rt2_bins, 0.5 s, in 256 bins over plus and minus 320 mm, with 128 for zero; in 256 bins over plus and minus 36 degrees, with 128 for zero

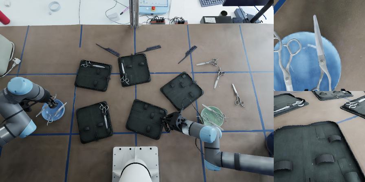R 278 -166 19, 36 62 -70, 86 -50 0, 0. L 395 487 85, 3 2 -100, 79 62 4, 56. Camera 149 1 1041, 29 -1 -96, -3 -100 1

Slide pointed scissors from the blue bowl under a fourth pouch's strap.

0 129 128 128 128 128 128 255 128 128 130 128 128 128 115
